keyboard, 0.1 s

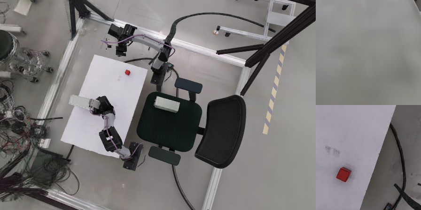R -280 1093 570, -44 90 1, -4 -3 100, 90. L -502 1297 207, -81 53 24, 31 4 95, 88. Camera 1391, -1 99 16, 100 1 0

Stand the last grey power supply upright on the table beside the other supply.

R> a2 f8 s20 q7 l1 L> d10 r7 s3
